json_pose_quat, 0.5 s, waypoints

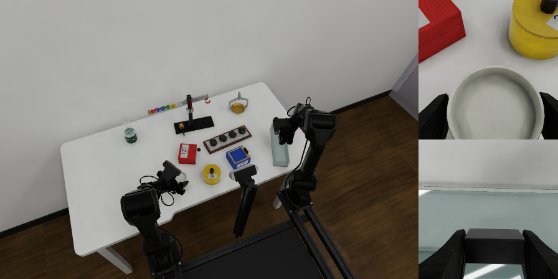R 270 -405 64, 8 18 -98, 89 -45 -1, 36. L 251 133 96, 35 -68 -65, -89 -45 -1, 59. Camera -316 243 1181, 53 -23 -81, -40 -92 0
{"right": {"position": [0.270, -0.405, 0.064], "rotation": [0.054, -0.848, -0.520, -0.082], "gripper": 0.036}, "left": {"position": [0.251, 0.133, 0.096], "rotation": [0.216, 0.771, -0.478, 0.360], "gripper": 0.059}}

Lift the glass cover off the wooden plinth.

{"right": {"position": [0.272, -0.406, 0.066], "rotation": [0.052, -0.852, -0.515, -0.081], "gripper": 0.054}, "left": {"position": [0.270, 0.102, 0.136], "rotation": [0.265, 0.781, -0.397, 0.403], "gripper": 0.058}}
